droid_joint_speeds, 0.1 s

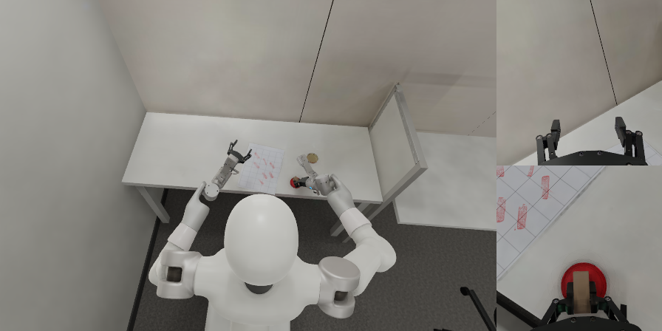R joints 44 40 -61 -70 51 40 11, 568 -199 40, 48 32 -81, 55 -83 -1, 17. L joints -13 22 25 -93 -12 0 -2, 588 94 282, 90 -43 9, -40 -88 -25, 71. Camera -121 31 1286, 52 2 -85, 8 -100 2

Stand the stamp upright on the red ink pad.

[-0.01, -0.01, -0.02, 0.07, -0.03, -0.06, 0.04, 0.94, 0.00, 0.00, 0.00, 0.00, 0.00, 0.00, 0.00, 0.00]
